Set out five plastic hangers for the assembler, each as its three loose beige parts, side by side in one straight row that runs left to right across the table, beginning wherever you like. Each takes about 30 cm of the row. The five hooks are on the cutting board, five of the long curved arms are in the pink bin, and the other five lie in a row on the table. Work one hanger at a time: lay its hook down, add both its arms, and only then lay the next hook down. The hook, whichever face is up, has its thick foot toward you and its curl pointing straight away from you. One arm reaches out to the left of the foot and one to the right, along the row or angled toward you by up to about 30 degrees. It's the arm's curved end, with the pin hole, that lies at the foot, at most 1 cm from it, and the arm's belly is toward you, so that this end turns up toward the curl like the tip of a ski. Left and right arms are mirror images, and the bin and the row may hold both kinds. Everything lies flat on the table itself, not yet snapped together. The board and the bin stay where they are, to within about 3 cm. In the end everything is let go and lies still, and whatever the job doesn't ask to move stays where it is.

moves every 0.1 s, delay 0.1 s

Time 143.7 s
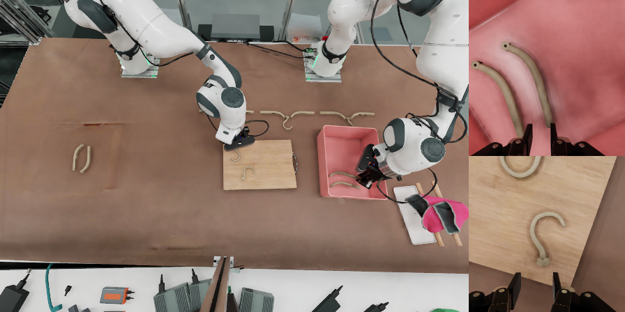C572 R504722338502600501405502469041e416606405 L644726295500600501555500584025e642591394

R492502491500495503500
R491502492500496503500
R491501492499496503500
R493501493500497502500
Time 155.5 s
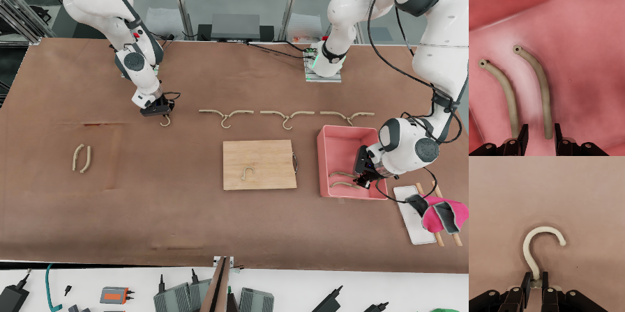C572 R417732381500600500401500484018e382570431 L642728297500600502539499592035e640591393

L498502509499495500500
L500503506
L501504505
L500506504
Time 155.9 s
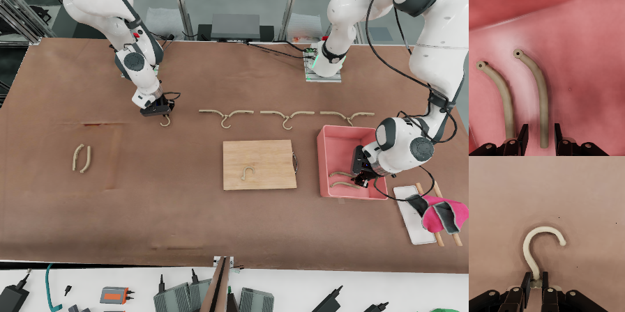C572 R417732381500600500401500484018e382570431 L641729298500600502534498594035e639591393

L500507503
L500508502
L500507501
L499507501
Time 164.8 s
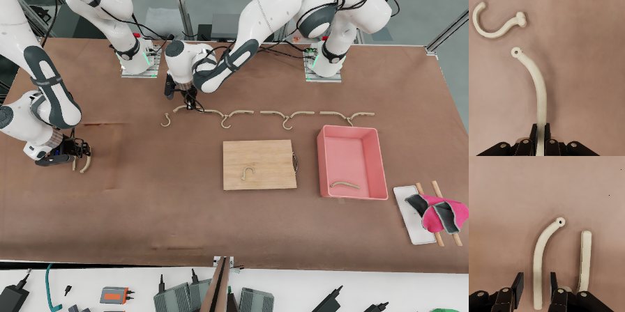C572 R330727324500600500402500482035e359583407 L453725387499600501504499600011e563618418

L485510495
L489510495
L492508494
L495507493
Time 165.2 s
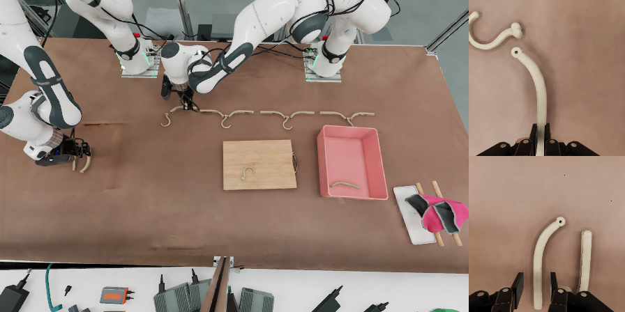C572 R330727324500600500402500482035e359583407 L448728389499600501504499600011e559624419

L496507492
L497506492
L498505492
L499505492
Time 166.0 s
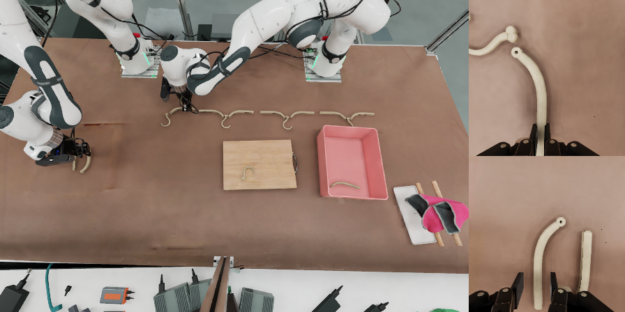C572 R330727324500600500402500482035e359583407 L447732389499600501503499600011e558630420

L500499493
L499499496
hold
hold
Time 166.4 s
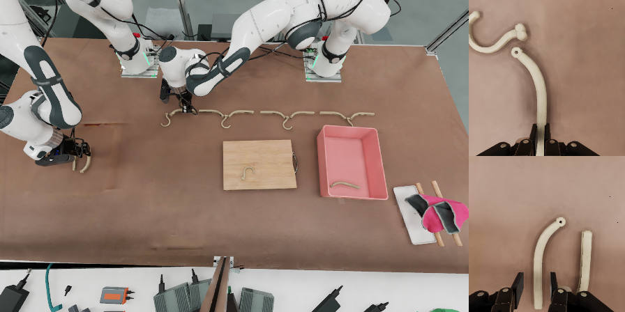C572 R330727324500600500402500482035e359582407 L447732387500600500503500600011e557631420

hold
L500500502
hold
hold
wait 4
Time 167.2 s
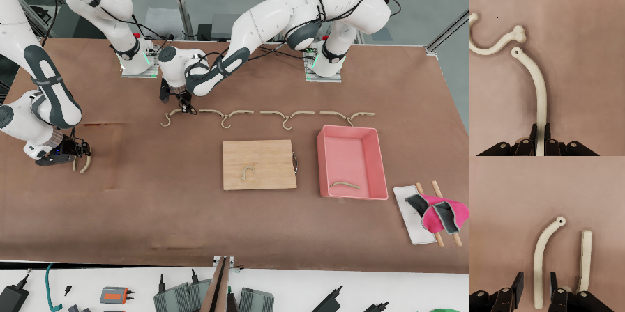C572 R330727324500600500402500482035e359582408 L446732387500600500503500600011e557632420

hold
R500504498 L499500500
R500507496 L497501500
R500510495 L496502501
R500513495 L494503500
R500513495 L494503500
R500516495 L495504500
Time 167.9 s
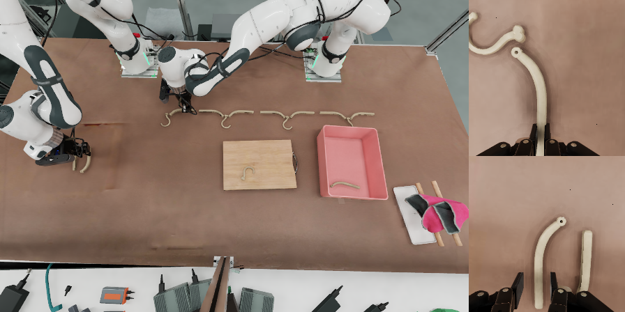C572 R330727324500600500402500482035e359582407 L446732387501600501502499600011e557633420

R500518494 L495504501
R500519494 L495503501
R500519494 L495502501
R500517494 L496501501
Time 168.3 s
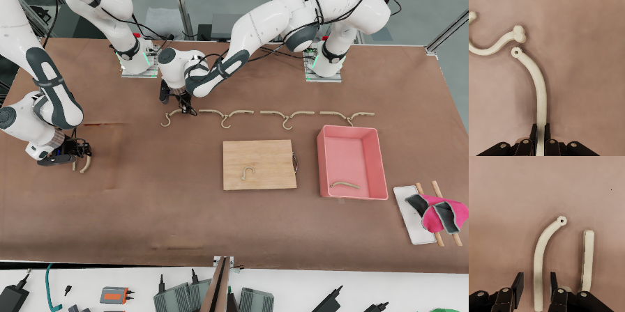C572 R330729324500600500402500482035e359583407 L446733387501600501502499600011e557635421

R500515493 L496501501
R501513493 L496501501
R501511493 L497501501
R501511493 L497501501
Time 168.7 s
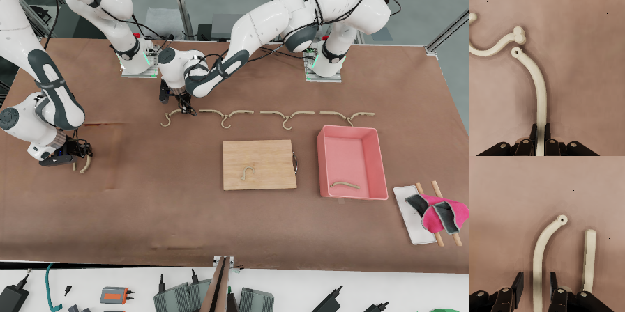C572 R330731325500600500402500482035e359584406 L446733387500600501502499600011e556635421

R501511493 L498501500
R501511493
R500510493
R499507493
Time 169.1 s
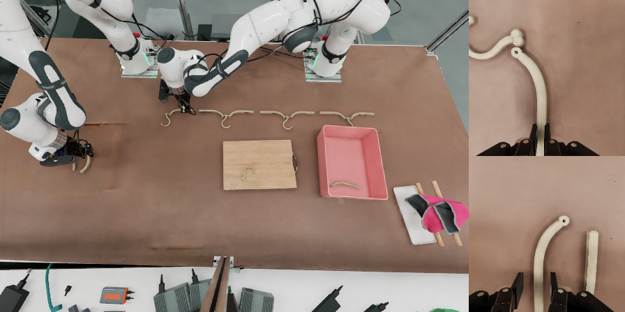C572 R330732325500600500402500482035e359585405 L445733388500600501502499600011e556636421

R498504493
R498500495
R498499497
R499498500
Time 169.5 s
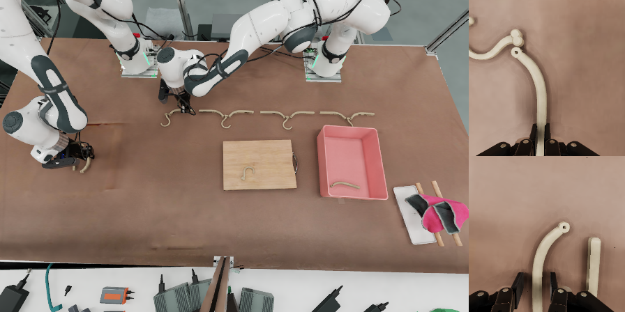C572 R330734323500600500402500482035e358586403 L445733388500600500503500600011e556636421

R499498502
R500498503
R500498503
R501498503
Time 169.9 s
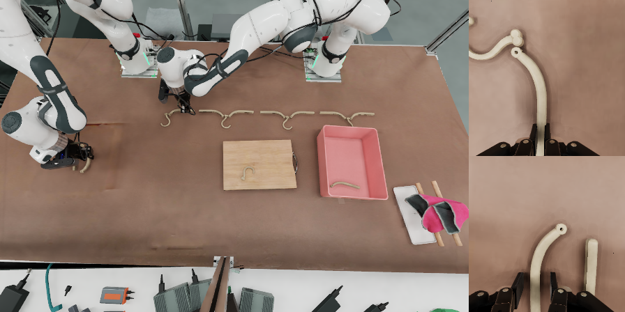C572 R330734322500600499401500483035e358586403 L445733388500600500503500600011e556636422

R501498503
R501498503
R501498503
R501498502
R501498502
R500498501
R500498501
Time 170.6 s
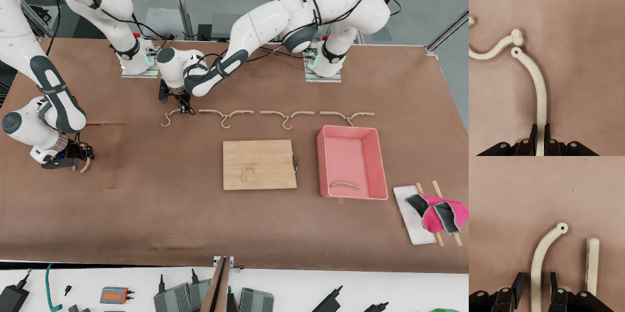C572 R330734323500600500401500483035e358586403 L445733387500600500503500600011e556636422

R500498501
R500498501500499500465 L500500501501499500530
R500498501500499500465 L500500501501499500530
R500498501500499500466 L500499501501499500530
R500498501500500500481 L499496503501499501517
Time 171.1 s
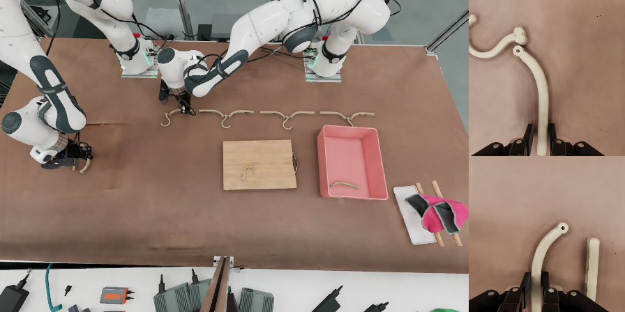C572 R330734323500600500402500482015e358586403 L445734387501600499503501600030e556636421

R500496501500500500488 L497492505501499501505
R500494501500500500488 L497489504
R501488503500499500488 L501483503
R503483505500498500490 L504477501
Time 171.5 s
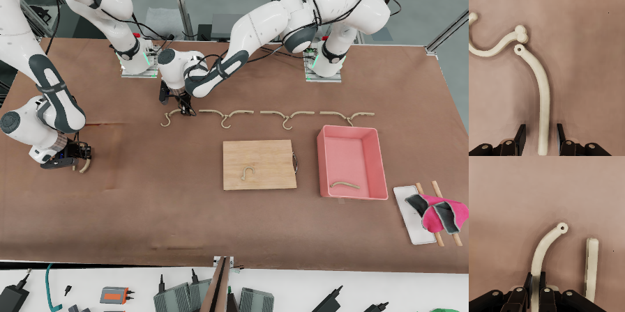C572 R330732322501600500402501482012e358586404 L445734386501600500502500600041e556636421

R509477512500494500490 L514471497
R515474519501491500490 L525467493
R523476528501486500490 L537469490501500500494
R528480535501483501490 L546471489501501499494
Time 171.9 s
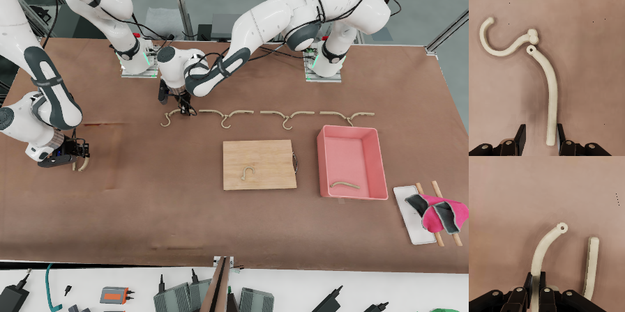C572 R333727324502600500403502477012e359582408 L447729383500600499502501600041e558631420

R530487540500481501490 L552476490501502499495
R531493542500480501490 L555480492
R531497541500479502490 L556483493
R530499539499479502490 L556484495
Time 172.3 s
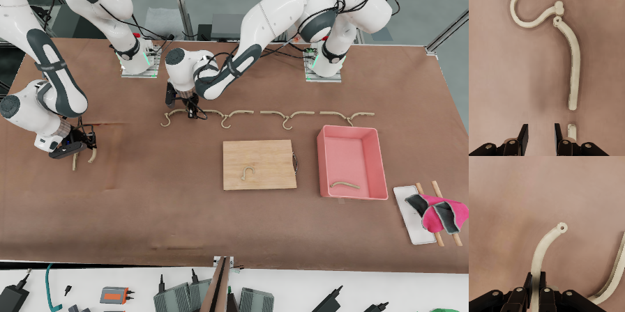C572 R342723334505600503409505460012e361576416 L458724375500600498501502600035e565618414

R530500537498479502490 L555485495
R530499536498478502490 L554484496
R530499536498478502490 L553484496501503501500
R530498535498479502490 L553483496500503501500
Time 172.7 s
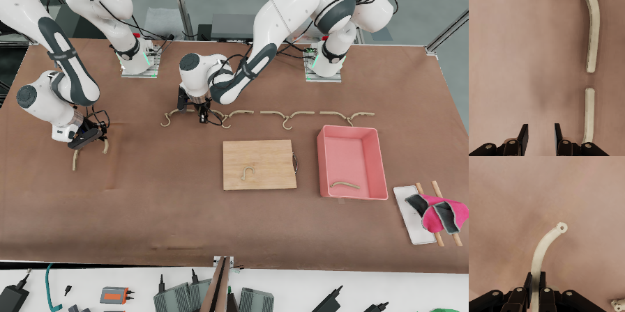C572 R352723345505600505419507442012e363572422 L471722368501600499501501600035e572607411

R531497534497479502490 L552483496500503501500
R531497534497479502490 L552483496500503501500
R530496534497478502490 L551484496500503501500
R530496534497478501490 L551484496500503501500
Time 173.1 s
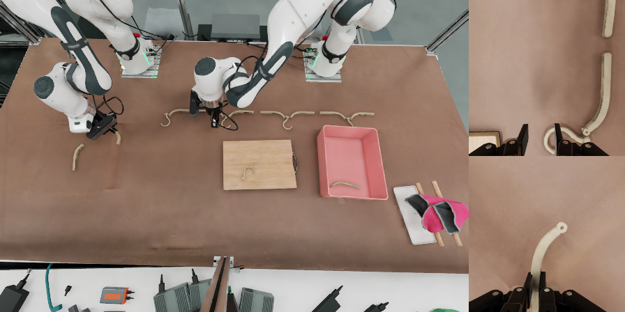C572 R362723355505600507433508426012e366569428 L484720361501600498502502600035e580599409

R530496533497478501490 L551484496500503501500
R530495533497479501490 L550484496500503501500
R531495532497479501490 L550484496500503501500
R532495532497479501490 L549484496500503501500
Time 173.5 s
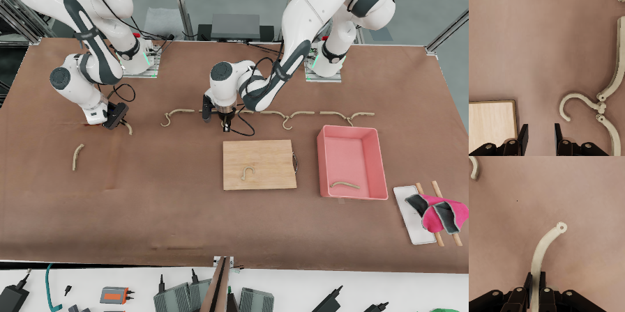C572 R371723366504599509451510414012e369567435 L498718355501600498502502600035e587593408

R533495532497479501490 L548484496500503501500
R533495531497480500490 L548484496499503501500
R533497531497480500490 L548485496499503501500
R533498530497480500490 L547485496499503501500
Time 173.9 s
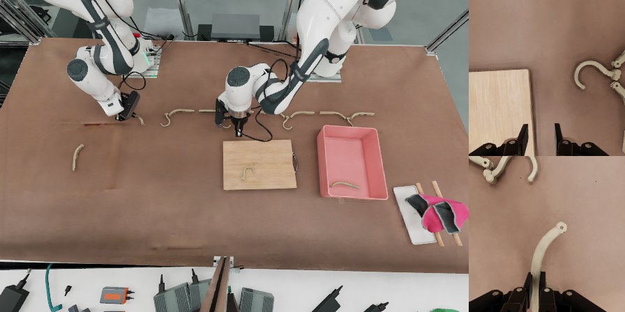C572 R381724376502599511470512405012e371566440 L511716348501600498503502600035e594588408

R531503527496482499490 L547485496499503501500
R529507524496483499490 L547485495499503501500
R523511518496487499490 L547485495499503501500
R518513513497491499490 L547485495
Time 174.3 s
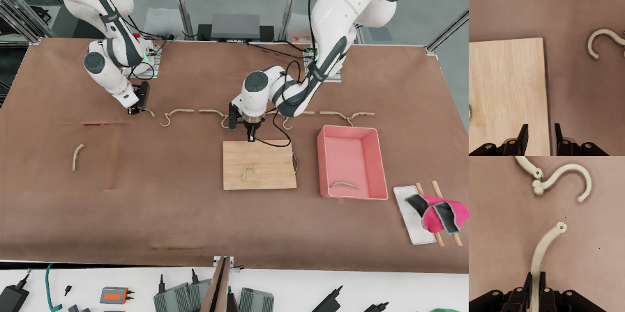C572 R389725385500599512489512401012e373565444 L523714342501600498504502600035e600584409

R514513507497494499490 L547485494
R511514503497496499490 L547486494
R510514500498497499490 L547486494498503501500
R509514499498498499490 L546486494498503501500
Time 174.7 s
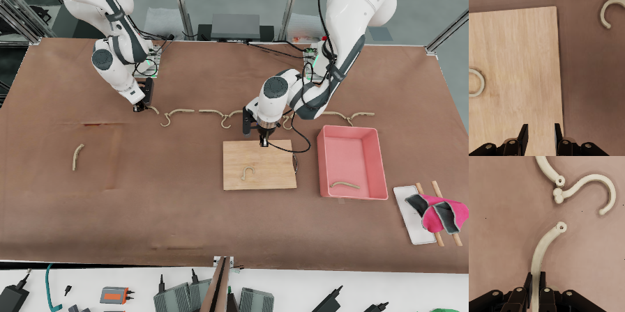C572 R392728389499599511495511401012e374565444 L536712335500600498504502600035e606581409

R508512497 L546487494498503501500
R507509496 L546486494
R507507496 L546487493
R507506495 L545487493
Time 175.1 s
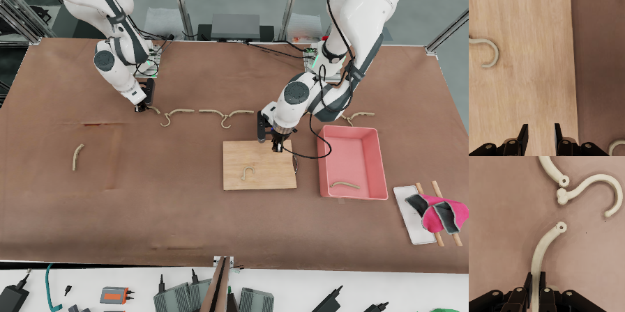C572 R392729390499599511496511401012e375566441 L549710329500600498505502600035e611579410

R507505495 L545487493498502500500
R506505496 L544487493498502500500
R503505498 L544487493498503500500
R501503498 L543487493498503500500
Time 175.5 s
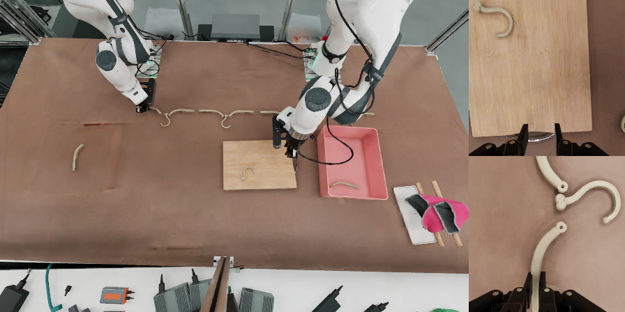C572 R394730389500600509497509400012e375566440 L563708322500600497505503600035e616578410

R499501498 L543487493498503500500
R499499497 L542487493498503500500
R500498497 L542487493498502500500
R501498497 L541487493
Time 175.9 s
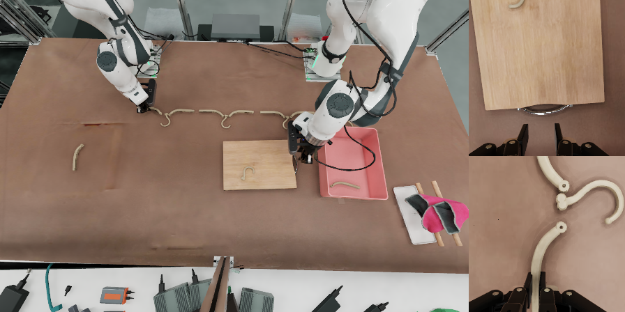C572 R394731389500600509497509400012e375566438 L576706315500600496506504600035e620577410

R501498498 L541488492
L540488491499503500500
L540489489499503500500
L539489487499503501500
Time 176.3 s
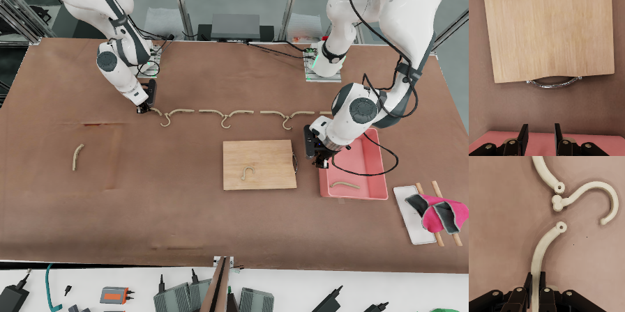C572 R394731388500600509497509400012e375566438 L589705310500600496506504600035e623577410

L538491486499503501500
L538493486
L536499486
L535505485
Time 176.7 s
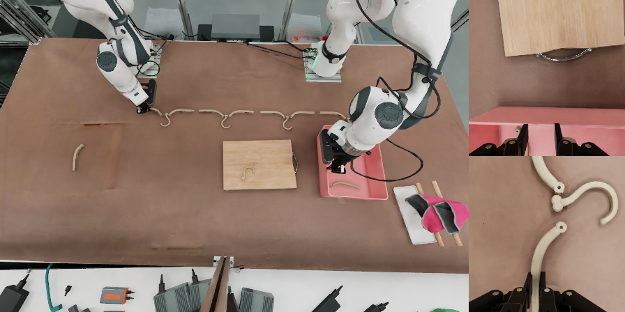C572 R394731388500600509497509400012e375566438 L603703304499600494507506600035e627577410

L531516484500502500500
L528525484
L526532482
L525535481499503501500
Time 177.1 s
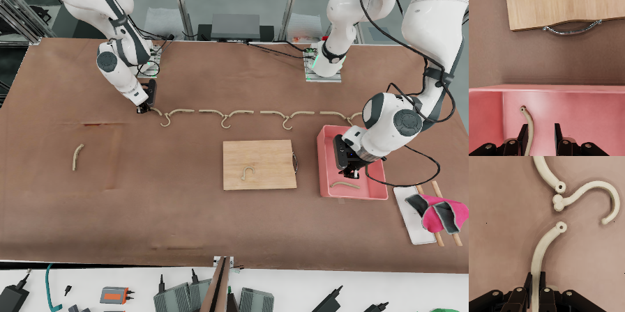C572 R394731388500600509497509401012e375566438 L615706300500600495507505600035e630579406

L525534481499503500500
L523530482499503500500
L518523485499503500500
L512519487499503500500
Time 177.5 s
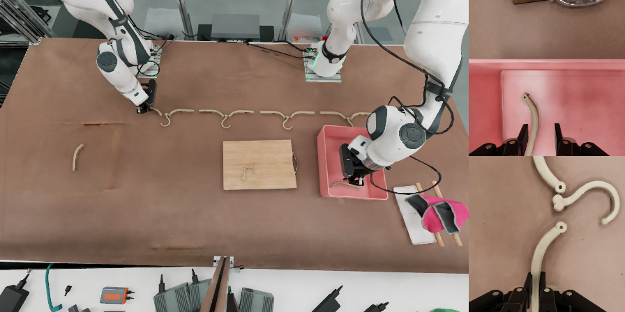C572 R394731388500600510497510401012e375566438 L623716295499600495507505600035e633584400

L508517490499503499500
L505515492499503499500
L504513493498503499500
L502510495498503499500
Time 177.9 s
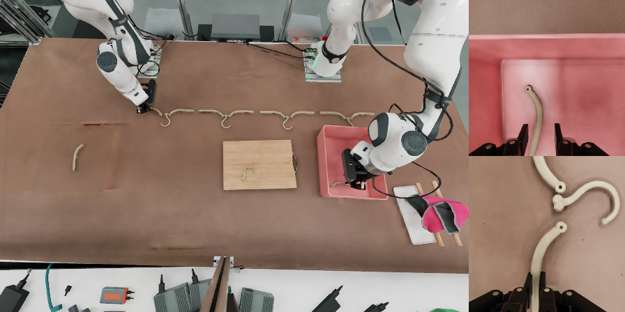C572 R394731388500600510497510401012e375566438 L627721293498600495507505600035e635588396

L502510496499503499500
L501509497499504499500
L500510497499504499500
L500510497499503499500
